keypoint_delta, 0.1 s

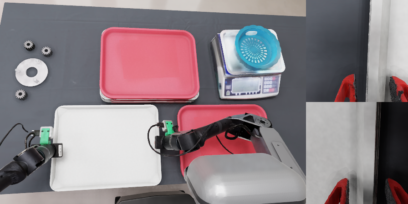R 152 965 93, -27 96 9, 96 27 4, 24. L -284 964 73, -2 96 27, 100 0 5, 24. Camera 1010, 12 95 28, 99 -13 0

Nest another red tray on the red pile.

R501485503496498499505500500 L501485503505500502496500502
